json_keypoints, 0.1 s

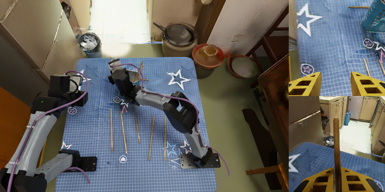R 455 117 190, 91 35 -21, 37 -93 4, 4. L 284 267 208, 60 -9 -80, -15 -99 0, 33. Camera -110 -19 920, 47 -2 -88, -3 -100 1
{"right": {"points": [345.6, 74.6, 214.9, 450.6, 127.9, 189.0, 459.4, 105.9, 190.0]}, "left": {"points": [212.2, 277.5, 303.2, 280.0, 240.4, 207.6, 287.9, 293.1, 207.6]}}

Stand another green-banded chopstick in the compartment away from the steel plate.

{"right": {"points": [335.9, 68.9, 212.4, 441.7, 121.1, 188.3, 449.1, 102.5, 188.9]}, "left": {"points": [212.0, 277.5, 303.0, 279.7, 240.3, 207.4, 287.6, 293.2, 207.4]}}
